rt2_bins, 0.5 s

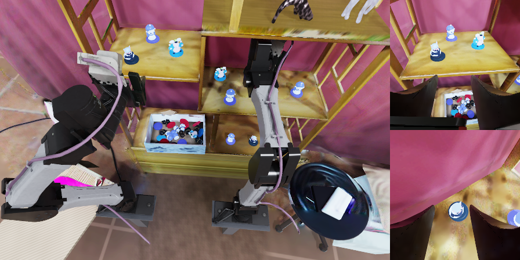R 466 -279 367, 83 -50 -26, -52 -85 -2, 59. L 209 147 505, 99 -8 8, -8 -100 -1, 58. Camera -196 -47 900, 54 3 -84, 8 -100 1

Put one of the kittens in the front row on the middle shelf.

0 136 123 118 129 127 129 79 128 128 128 128 128 128 84
